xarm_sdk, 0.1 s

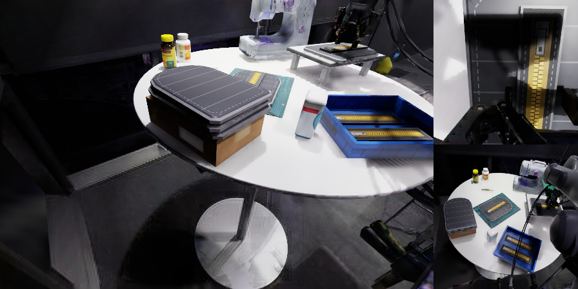R 690 -269 110, 1 0 -100, 99 -11 1, 58. Camera 289 508 273, 64 -44 -63, -54 -84 4
arm.set_servo_cartesian([689.8, -268.5, 109.7, 179.7, 0.0, 83.7])
arm.set_gripper_position(567)

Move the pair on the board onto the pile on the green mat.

arm.set_servo_cartesian([679.3, -266.0, 140.4, 178.7, -5.9, 78.7])
arm.set_gripper_position(561)
